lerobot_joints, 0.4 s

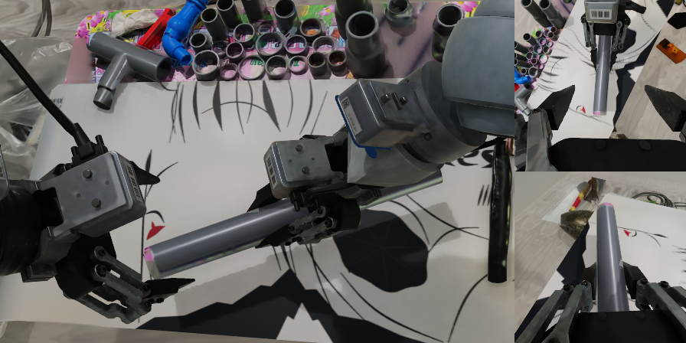R joints 32 49 -96 85 65 7 -38, 497 -18 66, 3 78 -63, 100 1 7, 34. L joints -69 -57 111 -103 -82 22 33, 474 35 194, 11 -45 -89, -99 -9 -8, 89. Camera 276 -103 705, 40 10 -91, -25 -94 -22
{"right_j1.pos": 31.6, "right_j2.pos": 48.6, "right_j3.pos": -95.5, "right_j4.pos": 85.2, "right_j5.pos": 64.6, "right_j6.pos": 6.7, "right_j7.pos": -37.7, "right_grip.pos": 33, "left_j1.pos": -68.8, "left_j2.pos": -56.7, "left_j3.pos": 110.9, "left_j4.pos": -102.6, "left_j5.pos": -81.9, "left_j6.pos": 22.4, "left_j7.pos": 33.3, "left_grip.pos": 88}

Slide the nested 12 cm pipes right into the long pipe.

{"right_j1.pos": 25.3, "right_j2.pos": 53.0, "right_j3.pos": -92.5, "right_j4.pos": 78.1, "right_j5.pos": 65.5, "right_j6.pos": 5.6, "right_j7.pos": -40.1, "right_grip.pos": 0, "left_j1.pos": -70.9, "left_j2.pos": -56.7, "left_j3.pos": 113.7, "left_j4.pos": -102.8, "left_j5.pos": -82.3, "left_j6.pos": 21.1, "left_j7.pos": 34.4, "left_grip.pos": 89}
